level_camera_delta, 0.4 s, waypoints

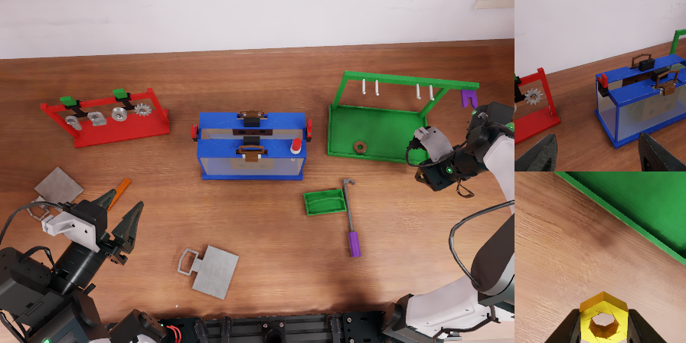R 390 733 267, -10 98 16, 88 2 47, 27. L -229 548 151, 39 20 90, 91 1 -40, 50. Camera 797, 0 94 35, 100 0 0

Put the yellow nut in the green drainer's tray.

R358497548500490497473 L500500500500500500499
